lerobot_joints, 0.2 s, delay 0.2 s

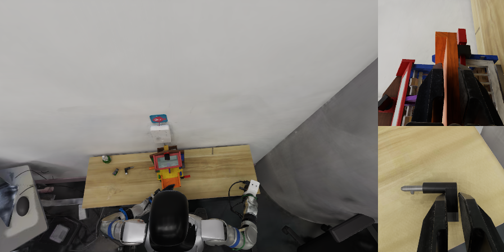R joints 3 -46 0 28 57 13 6, 205 -392 32, 64 -20 -74, -35 -94 -5, 10. L joints -17 49 -66 0 60 5 42, 195 21 127, 62 -79 0, 0 0 -100, 10. Camera 30 -40 1205, 43 -2 -90, -1 -100 2
{"right_j1.pos": 2.8, "right_j2.pos": -46.1, "right_j3.pos": 0.0, "right_j4.pos": 27.7, "right_j5.pos": 57.0, "right_j6.pos": 13.2, "right_j7.pos": 5.7, "right_grip.pos": 13, "left_j1.pos": -16.9, "left_j2.pos": 49.3, "left_j3.pos": -66.0, "left_j4.pos": -0.3, "left_j5.pos": 60.1, "left_j6.pos": 5.2, "left_j7.pos": 41.5, "left_grip.pos": 12}

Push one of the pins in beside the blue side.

{"right_j1.pos": -0.4, "right_j2.pos": -41.3, "right_j3.pos": -0.6, "right_j4.pos": -1.7, "right_j5.pos": 73.7, "right_j6.pos": 32.1, "right_j7.pos": -20.6, "right_grip.pos": 0, "left_j1.pos": -16.9, "left_j2.pos": 49.3, "left_j3.pos": -66.0, "left_j4.pos": -0.3, "left_j5.pos": 60.1, "left_j6.pos": 5.2, "left_j7.pos": 41.5, "left_grip.pos": 0}
